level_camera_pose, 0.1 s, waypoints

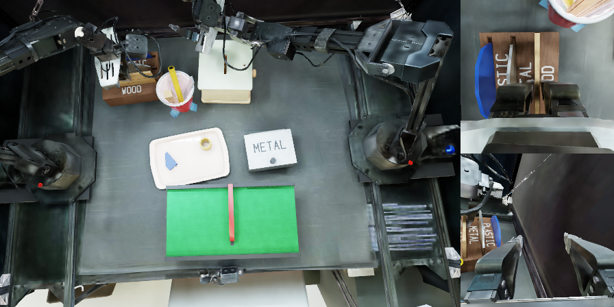R -138 637 498, -92 12 38, 29 -42 86, 59. L -291 748 384, 19 98 3, 13 1 -99, 6. Camera 852, -1 98 21, 100 1 0
R466659375408512538529458586059 L427687346519598503513501401006

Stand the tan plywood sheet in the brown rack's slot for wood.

R466659375408512537529458586060 L427688346520598504513501401022
